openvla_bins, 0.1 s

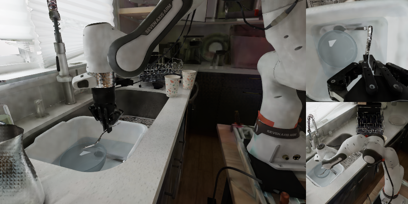R -166 97 586, -3 91 41, 93 18 -33, 8. Camera 305, 0 -93 -37

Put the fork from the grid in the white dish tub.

128 135 129 129 125 127 0
